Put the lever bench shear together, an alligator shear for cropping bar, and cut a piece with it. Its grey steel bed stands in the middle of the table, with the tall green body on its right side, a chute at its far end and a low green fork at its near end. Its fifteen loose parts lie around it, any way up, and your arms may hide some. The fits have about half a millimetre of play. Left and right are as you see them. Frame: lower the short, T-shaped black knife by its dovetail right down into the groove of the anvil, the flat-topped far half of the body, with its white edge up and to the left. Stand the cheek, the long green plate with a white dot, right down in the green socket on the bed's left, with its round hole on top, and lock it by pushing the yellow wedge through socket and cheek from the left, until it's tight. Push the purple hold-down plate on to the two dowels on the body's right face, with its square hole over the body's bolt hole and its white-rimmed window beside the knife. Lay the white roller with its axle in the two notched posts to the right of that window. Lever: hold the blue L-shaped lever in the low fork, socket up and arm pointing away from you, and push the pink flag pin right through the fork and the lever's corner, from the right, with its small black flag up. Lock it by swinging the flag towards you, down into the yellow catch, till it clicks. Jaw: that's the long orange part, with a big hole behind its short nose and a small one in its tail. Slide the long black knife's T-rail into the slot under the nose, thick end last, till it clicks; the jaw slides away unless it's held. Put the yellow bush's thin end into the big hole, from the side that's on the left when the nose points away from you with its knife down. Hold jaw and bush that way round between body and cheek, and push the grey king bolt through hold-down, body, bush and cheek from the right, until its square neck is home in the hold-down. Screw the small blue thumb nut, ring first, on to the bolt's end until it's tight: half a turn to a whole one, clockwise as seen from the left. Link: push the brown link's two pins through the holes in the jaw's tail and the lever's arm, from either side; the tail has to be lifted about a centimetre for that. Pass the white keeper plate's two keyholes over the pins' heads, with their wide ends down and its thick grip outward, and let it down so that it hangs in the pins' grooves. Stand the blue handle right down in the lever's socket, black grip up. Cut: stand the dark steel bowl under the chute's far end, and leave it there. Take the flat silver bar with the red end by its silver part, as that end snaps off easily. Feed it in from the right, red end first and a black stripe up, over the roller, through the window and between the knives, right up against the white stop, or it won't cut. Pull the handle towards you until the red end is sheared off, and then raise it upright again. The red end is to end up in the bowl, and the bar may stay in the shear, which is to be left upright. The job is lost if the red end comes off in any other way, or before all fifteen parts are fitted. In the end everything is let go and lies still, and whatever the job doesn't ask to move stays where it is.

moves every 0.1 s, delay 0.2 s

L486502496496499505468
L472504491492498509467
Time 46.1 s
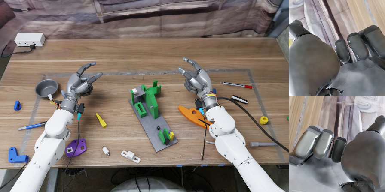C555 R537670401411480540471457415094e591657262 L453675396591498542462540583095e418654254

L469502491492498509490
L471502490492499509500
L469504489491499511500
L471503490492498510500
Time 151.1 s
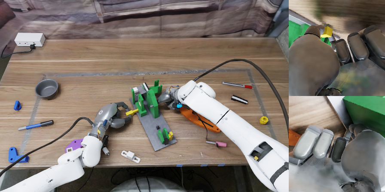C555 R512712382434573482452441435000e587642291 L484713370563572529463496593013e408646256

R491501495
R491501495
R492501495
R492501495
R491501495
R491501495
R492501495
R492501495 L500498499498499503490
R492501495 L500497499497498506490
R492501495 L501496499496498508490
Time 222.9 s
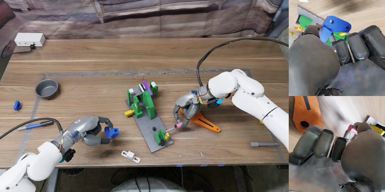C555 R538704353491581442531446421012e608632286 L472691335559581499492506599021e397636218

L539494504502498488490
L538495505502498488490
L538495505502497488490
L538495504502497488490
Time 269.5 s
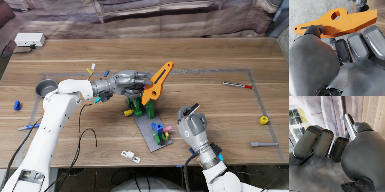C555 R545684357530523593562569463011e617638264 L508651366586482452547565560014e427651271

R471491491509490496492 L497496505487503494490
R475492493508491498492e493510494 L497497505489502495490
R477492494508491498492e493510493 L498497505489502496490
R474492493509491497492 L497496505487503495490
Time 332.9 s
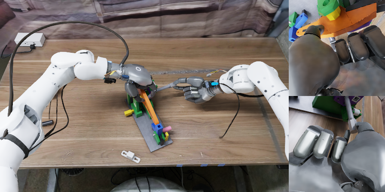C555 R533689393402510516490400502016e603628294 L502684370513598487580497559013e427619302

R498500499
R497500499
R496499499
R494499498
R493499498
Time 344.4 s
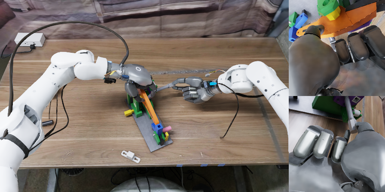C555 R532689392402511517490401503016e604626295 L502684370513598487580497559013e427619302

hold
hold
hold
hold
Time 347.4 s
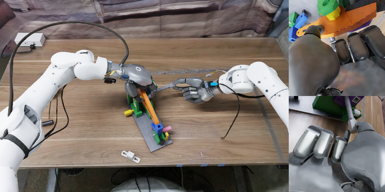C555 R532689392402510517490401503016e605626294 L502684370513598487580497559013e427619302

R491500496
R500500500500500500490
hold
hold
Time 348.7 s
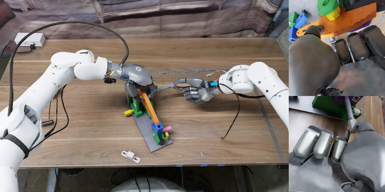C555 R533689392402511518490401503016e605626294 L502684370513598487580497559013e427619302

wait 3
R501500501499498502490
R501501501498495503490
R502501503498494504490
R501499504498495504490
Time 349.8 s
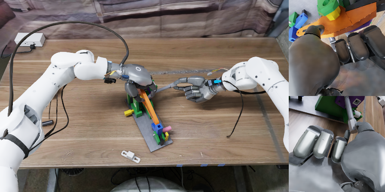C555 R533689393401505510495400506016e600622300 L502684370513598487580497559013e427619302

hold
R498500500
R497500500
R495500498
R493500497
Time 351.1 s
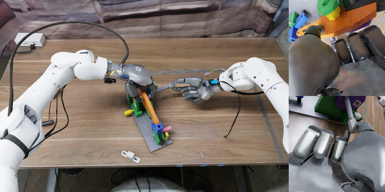C555 R531689392401506510494400506016e600623299 L502684370513598487580497559013e427619302

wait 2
R500500499
R500499498
R499499498
R497500498
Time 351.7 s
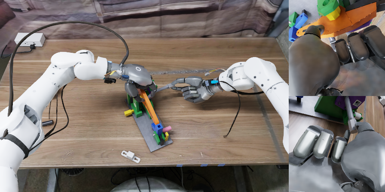C555 R531689392401507510494400506016e601623299 L502684370513598487580497559012e427619302

R494500497
R492500496
R500500500
R500500500500500500490
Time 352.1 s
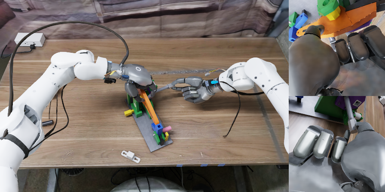C555 R531689392401507511493400505016e601623299 L502684370513598487580497559012e427619302

hold
hold
hold
hold
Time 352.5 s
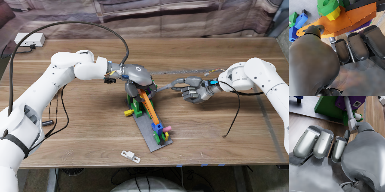C555 R530689391401507511493400505016e601624298 L502684370513598487580497559012e427619302

R501501501
R499502501500500501490
R498502500
R496502499
R495501498
R495501497
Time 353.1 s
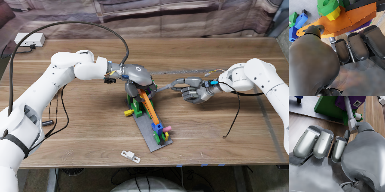C555 R530689392401506511494400505016e601624298 L502684370513598487580497559012e427619302

R495501496
R496500496
R495500496e503495501
R495499496e502494502
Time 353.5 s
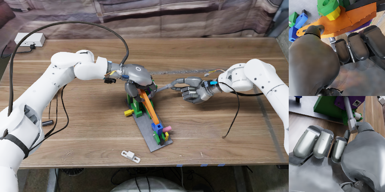C555 R530689392401507512494400505016e602624298 L502684370513598487580497559012e427619302

R495500497
R495500498
R495501498
R495501498
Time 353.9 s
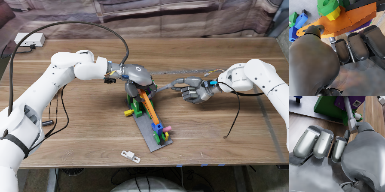C555 R530689392401507512494400505016e602623298 L502684370513598487580497559012e427619302

R496502498
R496502498
R496502497
R497501496
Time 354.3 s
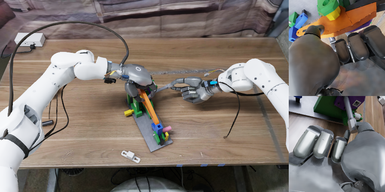C555 R530689392401507512494400505016e602623298 L502684370513598487580497559012e427619302

R497501496
R497501496
R496501497
R496501497
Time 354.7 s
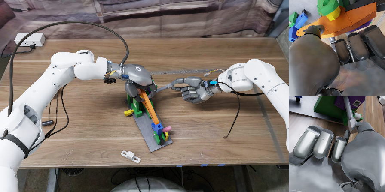C555 R530689392401507512494400505016e602623298 L502684370513598487580497559012e427619302

R496501497e501495502
R497501498e501495502
R497500498
R497500498
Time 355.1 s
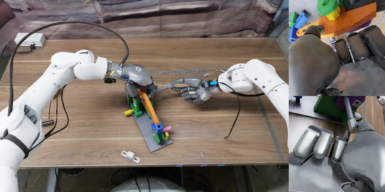C555 R530689392401507512494400505016e603622298 L502684370513598487580497559012e427619302

R500500500
hold
hold
hold
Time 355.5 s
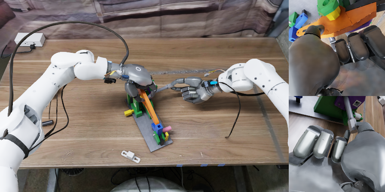C555 R530689392401506511494400505016e603621299 L502684370513598487580497559012e427619302

hold
hold
hold
hold
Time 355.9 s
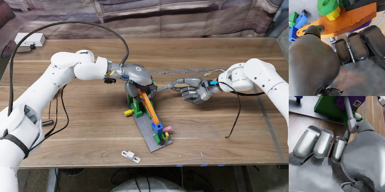C555 R530689392401507511494400505016e602621299 L502684370513598487580497559012e427619302

R500500500500501500490
R501500500
R501499500501501500490
R501499500500502500490
R500500500
R499499499
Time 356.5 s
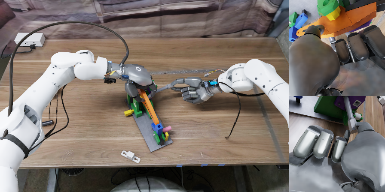C555 R530689392401507512494400505016e603622298 L502684370513598487580497559012e427619302

R497499499
R495499498
R493500497
R500500500
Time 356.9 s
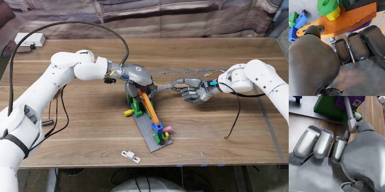C555 R530689392401507513494400506016e603622298 L502684370513598487580497559012e427619302

R500500500500500500490
hold
hold
R502500502
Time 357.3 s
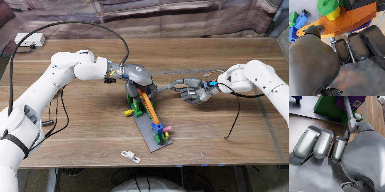C555 R529689391401507513494400505016e603622298 L502684370513598487580497559012e427619302

R502500502
R502500501
hold
hold
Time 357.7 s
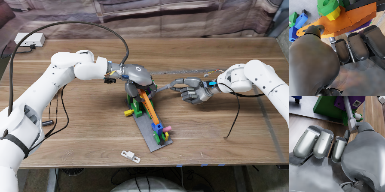C555 R530689391401507513494400505016e603622298 L502684370513598487580497559012e427619302

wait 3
R501501501500501501490
R499501500503501502490
R498501499506501503490
R497501498501500501490
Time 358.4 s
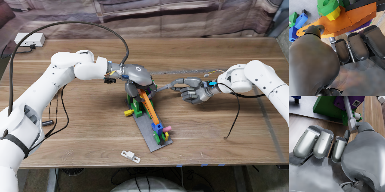C555 R530689392401507514494400505016e604622297 L502684370513598487580497559012e427619302

R496501497495500498490
R496499499492500496490
R497499500492500496490
R496500500494500497490
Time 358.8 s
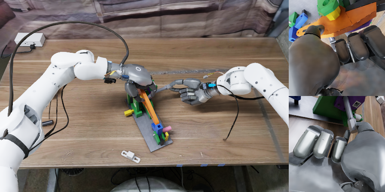C555 R529689391401506515494400506016e604623297 L502684370513598487580497559012e427619302

R496500500495500497490
R495500498499499500490
R495500498504499502490
R495501497506500503490
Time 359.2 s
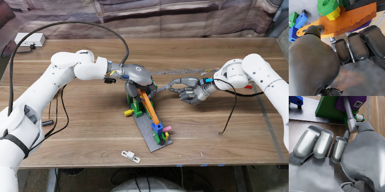C555 R527689391402512514490401514016e601622300 L502684370513598487580497559012e427619302

R493501496507500503490
R492501495504500502490
R491501495
R491500496
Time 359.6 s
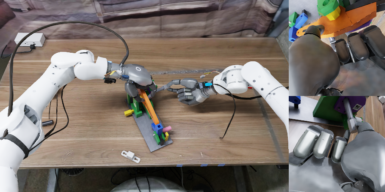C555 R526689390401507515494400506016e604624296 L502684370513598487580497559012e427619302

R492500496
R491501496
R500500500
R500500500500500500490
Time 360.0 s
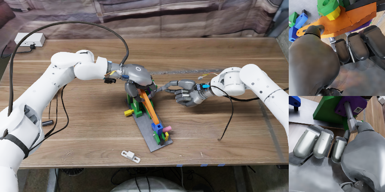C555 R524689389401507516494400506016e604625295 L502684370513598487580497559012e427619302

hold
hold
hold
hold
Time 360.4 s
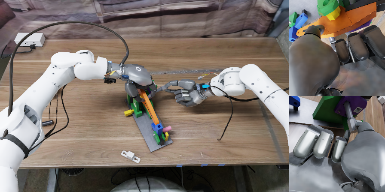C555 R524689389402507516494400505016e604625295 L502684370513598487580497559012e427619302

hold
R498500498
R497500498
R496500498
R497500498
R497500498
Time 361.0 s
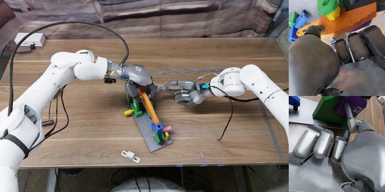C555 R524689389402507516493400505016e604626295 L502684370513598487580497559012e427619302

R497500498
R497500498
R497500498
R497500498
R497500498
R498500498
R498500498
R498500498
R498500498
R498500498
R499500499 L499500500501501499490
L498500501501503498490
L498501501
L499502501
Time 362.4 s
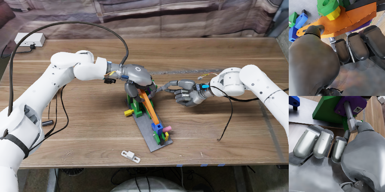C555 R523689389402507516493400505016e604626295 L502684370514598487581496558012e427619302

L499502500
L500501499
L500501498e492500497
L500500498
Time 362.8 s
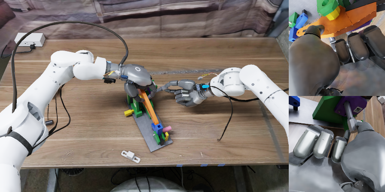C555 R523689389402507516493400505016e604626295 L502684370515598487582495557012e429618303

L500499498
L499498499
R500500500 L499498500
L499498502
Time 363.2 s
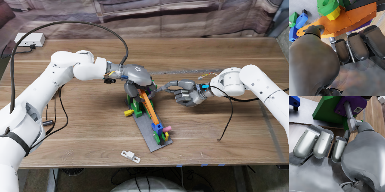C555 R523689389402507516494400505016e604626295 L502684370514598487582496558012e428618303

L499500502
L499501502
hold
L499501500
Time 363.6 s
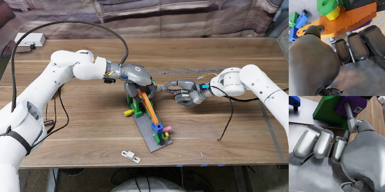C555 R523689389402507516494400505016e604626295 L502684370515598487582496557012e429617303

L500500500e494498499
hold
hold
hold
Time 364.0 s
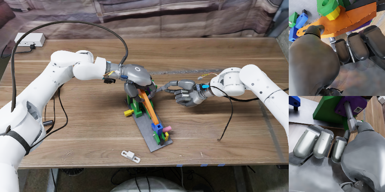C555 R523689389402507516494400505016e604626295 L502684370515598487582496557012e429617303

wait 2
L499499501
R500500500 L499498501
L499498501
L499497502
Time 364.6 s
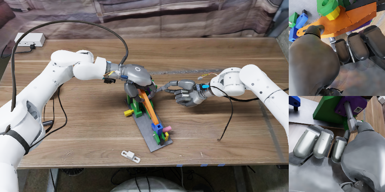C555 R523689389402507516494400505016e604626295 L502684370514598487582496557012e428616303

R499500500 L499497502
R499500500 L499497502
L500498501
L500498500
hold
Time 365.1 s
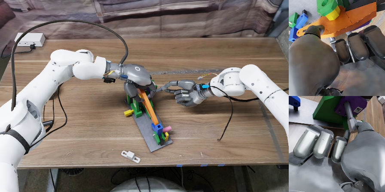C555 R523689389402507516494400505016e604626295 L502684370514598487582496557012e429616303

L500499500
R502500501
R502500501 L500501500
R501500500
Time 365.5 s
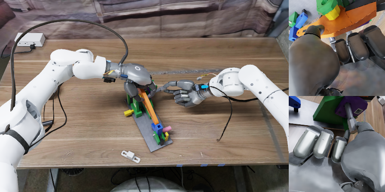C555 R522689388401507515494400506016e604626295 L502683370514598487582495557012e428616303

Le496497500
R500500500 Le496497500
R499500500
R499500500
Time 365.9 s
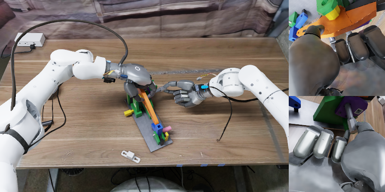C555 R522689388401507516494400506016e604626295 L502683370515598487582495557012e428616303

R498500500
R498500500
R498500500
R498500500
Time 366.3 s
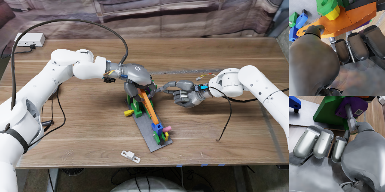C555 R522689388401507516494400506016e604626295 L502684370514598487582496557012e428615304

R498500500
R498500500
R498500500
R498500500
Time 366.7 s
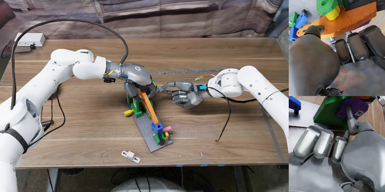C555 R521689387401507516494400506016e604626294 L502683370514598487582496557012e428615304

R499500500
R499500500
R498500500
Re501496503
